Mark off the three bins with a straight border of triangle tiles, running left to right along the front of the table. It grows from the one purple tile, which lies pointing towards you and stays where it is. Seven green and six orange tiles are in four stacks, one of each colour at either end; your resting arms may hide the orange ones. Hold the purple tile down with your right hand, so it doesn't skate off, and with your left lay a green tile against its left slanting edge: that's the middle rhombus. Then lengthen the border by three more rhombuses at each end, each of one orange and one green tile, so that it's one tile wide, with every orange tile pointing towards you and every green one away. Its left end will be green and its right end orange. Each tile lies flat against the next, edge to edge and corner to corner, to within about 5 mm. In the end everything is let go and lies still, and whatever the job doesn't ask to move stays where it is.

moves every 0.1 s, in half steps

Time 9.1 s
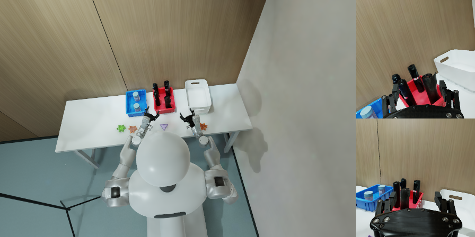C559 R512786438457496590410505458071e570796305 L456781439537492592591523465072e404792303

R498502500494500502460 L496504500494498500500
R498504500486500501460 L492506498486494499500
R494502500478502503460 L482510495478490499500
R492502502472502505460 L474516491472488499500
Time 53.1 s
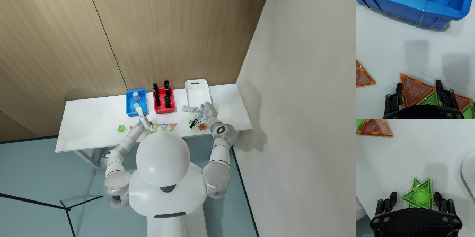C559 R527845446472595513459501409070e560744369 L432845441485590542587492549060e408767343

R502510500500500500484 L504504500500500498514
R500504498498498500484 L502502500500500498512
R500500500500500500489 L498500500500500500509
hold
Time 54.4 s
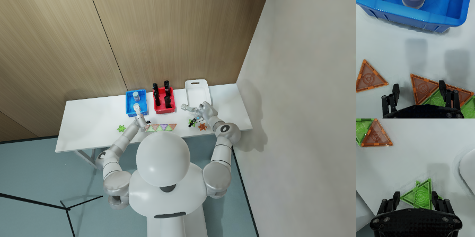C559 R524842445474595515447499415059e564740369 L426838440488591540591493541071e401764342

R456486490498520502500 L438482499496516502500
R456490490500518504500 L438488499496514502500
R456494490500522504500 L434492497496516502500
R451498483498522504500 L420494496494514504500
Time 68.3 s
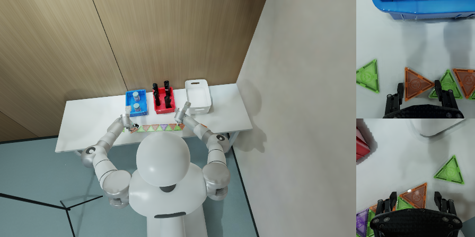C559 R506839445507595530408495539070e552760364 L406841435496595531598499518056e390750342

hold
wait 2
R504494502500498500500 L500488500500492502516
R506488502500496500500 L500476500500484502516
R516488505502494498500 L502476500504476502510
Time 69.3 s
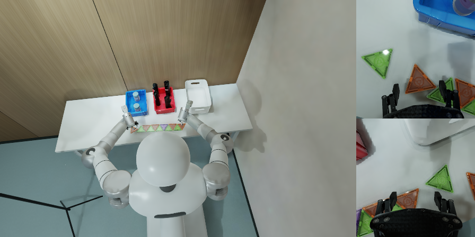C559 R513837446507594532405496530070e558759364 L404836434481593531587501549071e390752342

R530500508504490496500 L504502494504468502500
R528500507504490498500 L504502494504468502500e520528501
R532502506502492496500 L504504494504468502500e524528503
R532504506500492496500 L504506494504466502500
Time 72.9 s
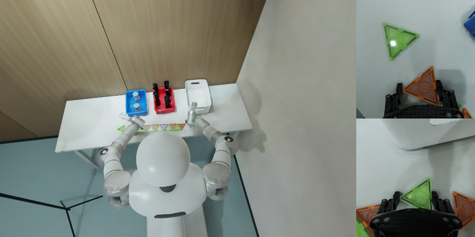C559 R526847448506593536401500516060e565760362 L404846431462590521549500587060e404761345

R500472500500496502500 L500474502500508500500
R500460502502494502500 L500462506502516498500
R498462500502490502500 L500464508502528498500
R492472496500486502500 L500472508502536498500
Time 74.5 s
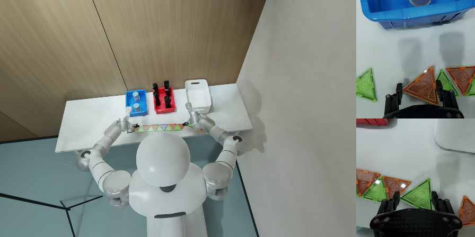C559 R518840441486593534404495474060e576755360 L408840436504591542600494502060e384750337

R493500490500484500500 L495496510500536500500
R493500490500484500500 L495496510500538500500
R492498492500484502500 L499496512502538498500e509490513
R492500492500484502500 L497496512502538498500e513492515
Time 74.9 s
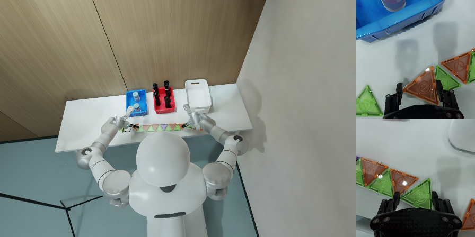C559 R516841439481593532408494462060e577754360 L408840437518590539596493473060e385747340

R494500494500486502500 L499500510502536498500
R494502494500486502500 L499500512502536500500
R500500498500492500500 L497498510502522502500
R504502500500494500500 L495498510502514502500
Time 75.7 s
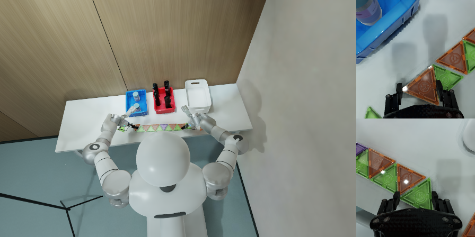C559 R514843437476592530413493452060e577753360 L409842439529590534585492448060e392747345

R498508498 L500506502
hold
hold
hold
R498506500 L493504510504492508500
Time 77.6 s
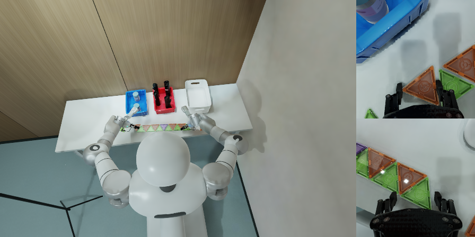C559 R514842436477593529411493455071e577754360 L409846441520590539589500454060e392749345

R528460505500514498500 L506500494
R542470506498518496500 L504502496
R550484507498520498500 L504502496
R554492507498520498500 L504502496
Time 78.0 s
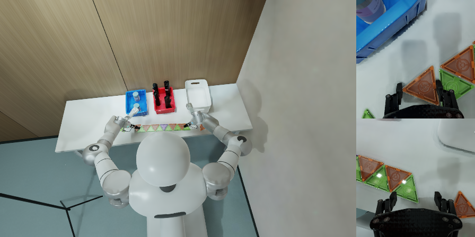C559 R523837438483594531406494467071e581752358 L410846440520590539589500454060e392749344

R558500503498520496500
R556500503498520496500
R556502503498520498500 L496492500
R556502505498520498500 L494484500
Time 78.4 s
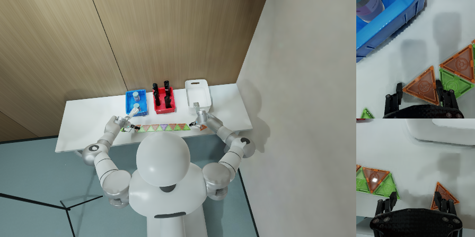C559 R534837439490594532402496481071e585752355 L410845440520590539589500454060e391749344

R558504503496522496500 L498474502
R556504505498520496500 L502474502
R536504504500512498500 L502482502
R530504502498512498500 L500492502500502498500
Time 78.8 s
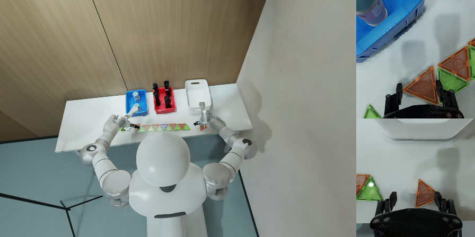C559 R544837440496595532400499493071e587752354 L410842440521590538589499454060e390747344

R530504500498512500500
R530504502498512500500 L496498502498502500500
R526506501498510498500
R518506501500508498500 L498502500498504496500
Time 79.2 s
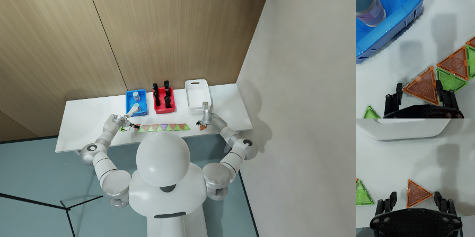C559 R549838440500595531400500500071e587752354 L410842440523590537588497453060e390747344

R514508501498508500500 L498506494496508492500
R512506499498508500500 L496508494496506494500
R506510500 L498508494496504496500
R500514498 L500506494
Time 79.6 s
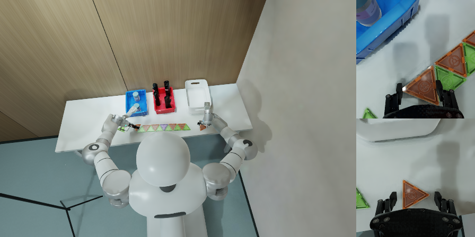C559 R551839440501595531400500504071e587753353 L410843439528590535586493450060e392747345

R502516498 L500504496496502498500
R502510498 L500504496
R498506498
R496504500
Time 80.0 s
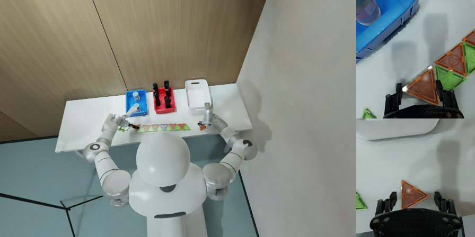C559 R552840440501595531400500504071e587753353 L410843439529590534586492449060e393748346

R498504500
hold
hold
hold
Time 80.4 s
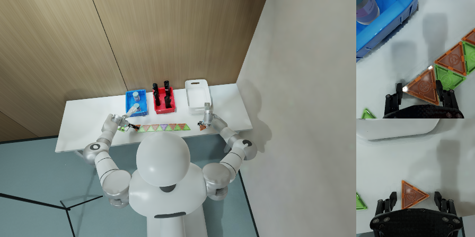C559 R551841440501595531400500504071e587753354 L410843439529590533586491449060e393748346

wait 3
R500522498 L504506500
R500542498 L506512498502502500500
R500538496 L506512498
R500522498 L504510498
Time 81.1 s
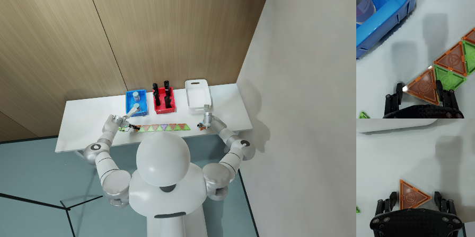C559 R551847440501595531400500504071e585755354 L411845438529590534585492448060e393749346

R500508500500500500484 L502504500500500500514
R500502500500500500484 L500500500500500500513
R500500500500500500489 L498500502500500500509
hold
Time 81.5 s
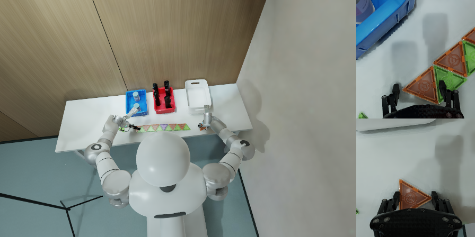C559 R551848440501595530400500504059e585756354 L411845438529590533585491448071e394749346

hold
hold
R500500500500500500506
R500494500 L500492500
R500486500 L500484500
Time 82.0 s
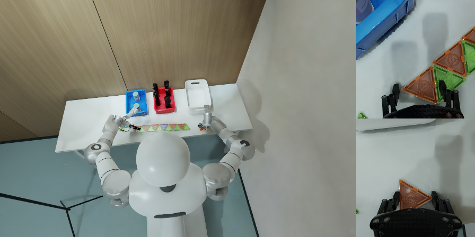C559 R551848440501595530400500504059e585755354 L411845438529590533585491448071e393749345

R494472502500492500500 L492466502500492502500
R490458507500486502500 L484452503500484502500
R473462513502478504500 L466456502500474502500
R463472514502470504500 L448466499498466504500
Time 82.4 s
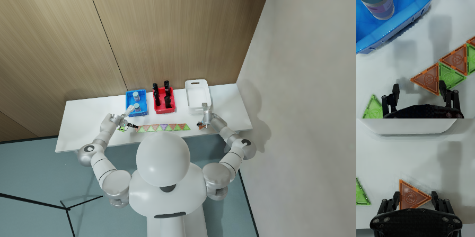C559 R547842440496595530400498491059e585753355 L405838438521591536592494462071e387745342

R453484512500468504500 L438482495498464504500
R449490515500468504500 L434490497498464504500
R447494515500468504500 L432500492496464504500
R453496516500472502500 L438500495498466504500
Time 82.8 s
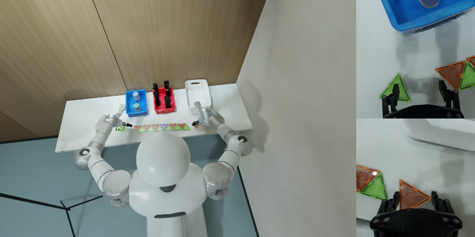C559 R537841443486595527406495467059e581751359 L392836437508592538599497487071e383745339

R471496511500482502500 L460502494498478502500
R476498509500484502500 L468502494498482500500
R478502509500484500500 L464502496500480502500
R474500509500484502500 L464504496500480502500
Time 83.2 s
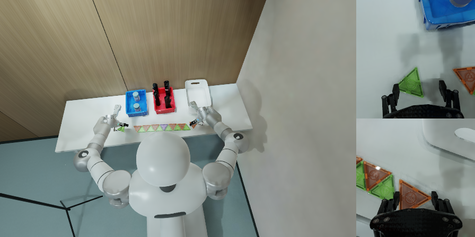C559 R531841444481595524411494455059e576749362 L384837436500592538600499502071e382747337

R480498509500486502500 L474504497498484500500
R491498510502494500500 L486502499498492500500
R492500508502494500500 L490502499500492500500
R492504504500490502500e485486511 L488504499500488502500
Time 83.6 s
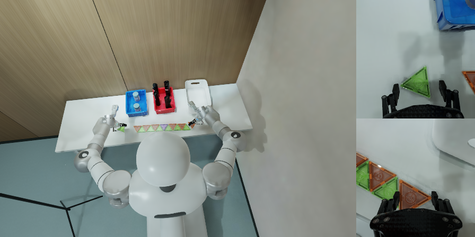C559 R528842444478595523414493449059e573748363 L380837436496593537599500510071e383748337

R488504505500490502500e483486511 L488506499498488502500
R498498508 L496504500500494500500
R498502504 L498506500
R498508504 L496512500
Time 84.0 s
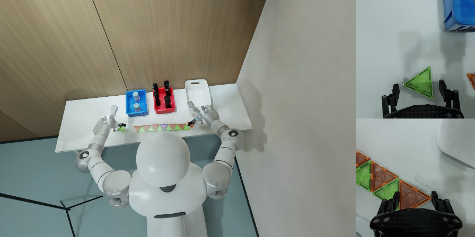C559 R527843445477595522416492447059e571747365 L379838436495593537599500514071e383749337

R494510502 L496514500
R496508500 L498508498
hold
hold
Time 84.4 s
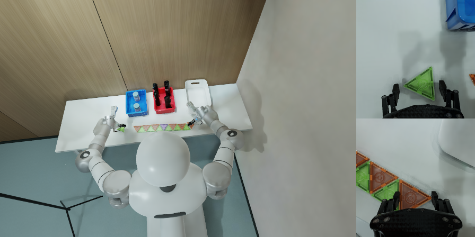C559 R527844445477595522416492447059e570748365 L378840436494593537599500514071e384749338

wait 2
R498506500 L500522500
R496512498 L498544500
R496512498 L500540496
R498508500 L502524496
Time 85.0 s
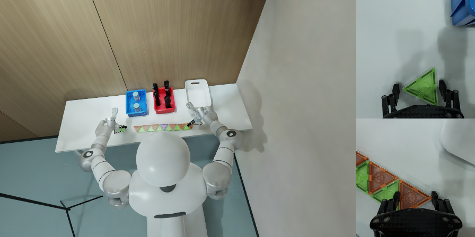C559 R526846445477595522416492446059e569749365 L378846436495593537599500514071e386752339

R498504500500500500514 L500510500498500500484
R498502500500500500512 L502504500498500500484
R500500500500500500509 L502500500500500500489
L504502498
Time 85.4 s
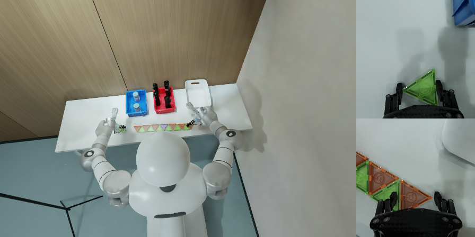C559 R526846445477595522416492446070e569749365 L378846436494593537599501514060e387752339

L504502498
hold
L502502498500500498506
R500492500 L502494498
R500484500 L502488498
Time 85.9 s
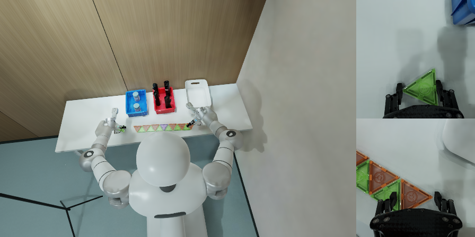C559 R526846445478595522416492446070e570748365 L378846435495593537599500514060e386752339

R504462498 L510472499500492498500
R506446496 L518456501502482498500
R514434493 L542464496504476496500
R517430487 L559478489502472494500
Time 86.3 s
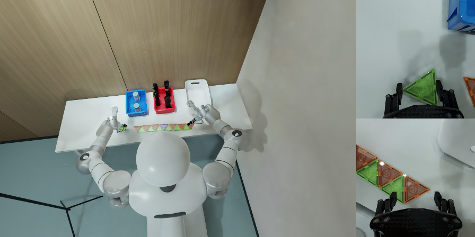C559 R528836443478595521416492446070e576744363 L384840434491593536596498529060e383752336

R515446491 L551490491502480494500
R515458489 L546496494502482496500
R519462483 L545500490502478496500
R521464485 L552502493502482494500
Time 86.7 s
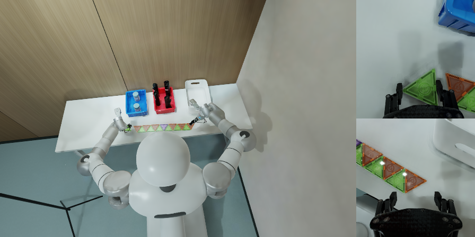C559 R531828439478595522416492446070e583740360 L393840432488593536590495543060e384755334

R513472489e520470491 L536502494502486496500
R511478489e516470495 L524502497502488498500
R516478493 L518504499502490498500
R514482493 L516504501500492498500e510516499
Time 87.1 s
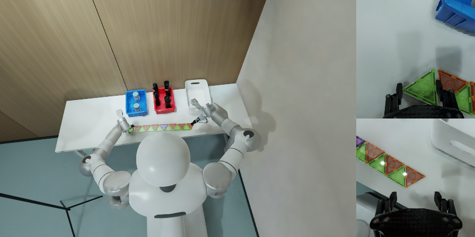C559 R534824437477595522416492446070e587736358 L398841431486593535586493551060e385758334

R510484493 L512502501500494498500
R508486492 L510504501502494498500
R506486494 L504506500
R504488496e504476498 L506510500
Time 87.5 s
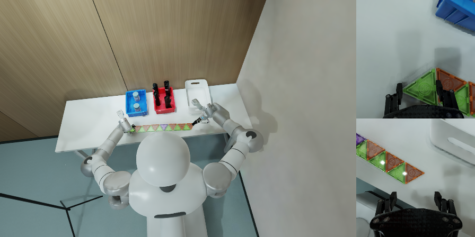C559 R535822435477595522416492446070e589734357 L400842430486593535584492553060e386760334

R504488498e502474500 L504510502
R506490500 L500506502
R500494500
L498498502
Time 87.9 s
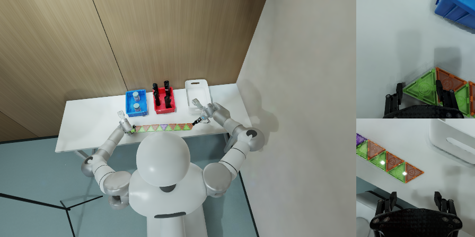C559 R536821435478595522416493446070e590732357 L401843430486593535584492553060e387761334

L498498502
hold
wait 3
L502506502
L504512502500502498500
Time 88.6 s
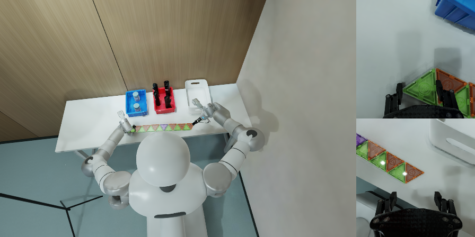C559 R536821435477595522416492446070e590732357 L401844431486592536584492553060e387761334

L504512500
L502510496
L504506498500500500514
L502504498500500500513
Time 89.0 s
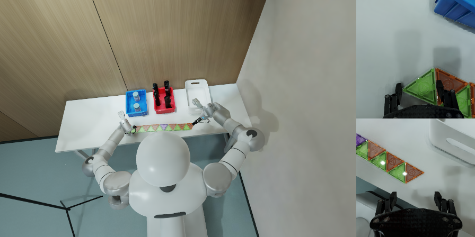C559 R536821435477595522416492446070e590732357 L401845430487592536584491553066e387761334

L502502500500500500509
hold
hold
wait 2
L500494500
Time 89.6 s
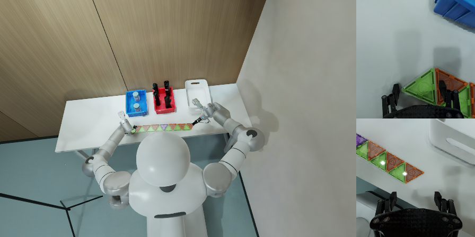C559 R536821435477595522416492446070e590732357 L401845430487592536584491553071e387761334

L500486500
L498464496
L496446494
L489428487
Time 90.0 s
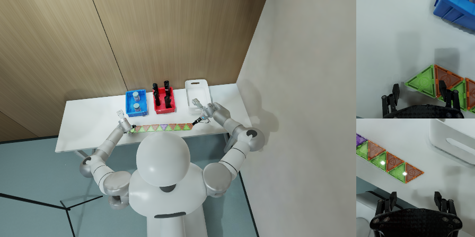C559 R536821435477595522416492446070e590732357 L401838428487593535584492553071e384759332

L485420479
L478426471
L474436465
L476450467
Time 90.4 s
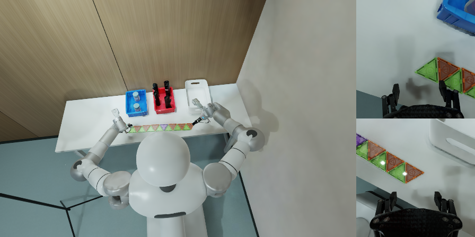C559 R536821435477595522416492446070e590732357 L396825422487592536584491553071e376754325

L479460471
L487474479
L491484485
L498492492
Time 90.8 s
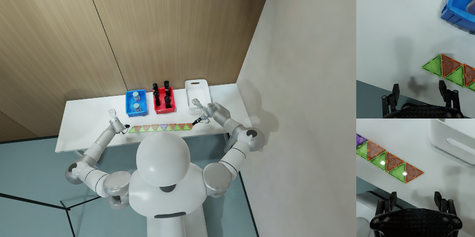C559 R536821435477595522416492446070e590732357 L394820418487592536584491553071e373751322

L500496498
hold
hold
hold
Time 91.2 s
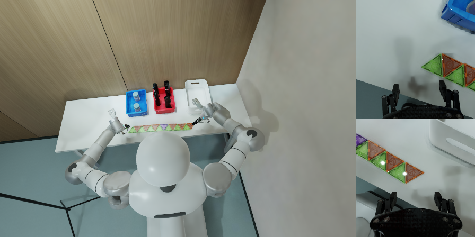C559 R536821435477595522416492446070e590732357 L394820418487592536584491553071e372751321

hold
hold
hold
hold
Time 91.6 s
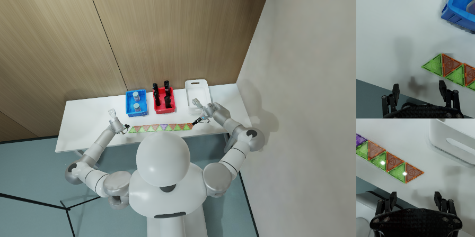C559 R536821435477595522416492446070e590732357 L394820418487592536584491553071e372751321

hold
hold
hold
hold
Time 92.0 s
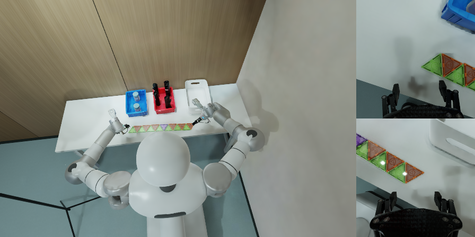C559 R536821435477595522416492446070e590732357 L394820418487592536584491553071e372751321

done
